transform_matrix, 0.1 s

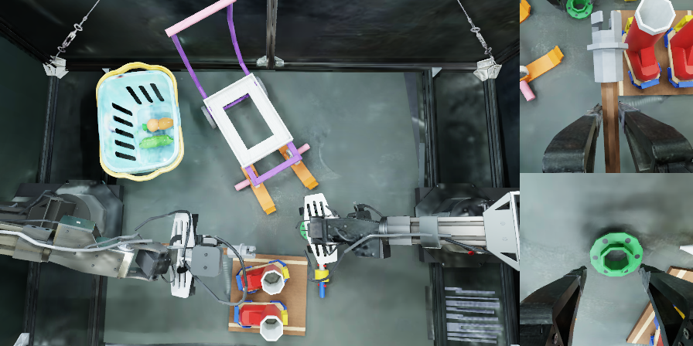R -12 -107 33, 0 3 -100, -98 -18 -1, 51. L -58 108 170, 0 -60 -80, -100 0 0, 12. Camera 3 7 866, 15 2 -99, 1 -100 -1
right matrix: 0.182 -0.983 0.001 -0.012 -0.983 -0.182 0.027 -0.107 -0.027 -0.006 -1.000 0.033; gripper: 0.051
left matrix: -0.004 -1.000 -0.002 -0.058 -0.797 0.005 -0.604 0.108 0.604 -0.001 -0.797 0.170; gripper: 0.012

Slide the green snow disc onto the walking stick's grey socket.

right matrix: 0.191 -0.982 0.001 -0.015 -0.982 -0.191 -0.002 -0.112 0.002 -0.001 -1.000 0.025
left matrix: -0.005 -1.000 -0.003 -0.059 -0.798 0.005 -0.603 0.108 0.603 -0.001 -0.798 0.170; gripper: 0.000
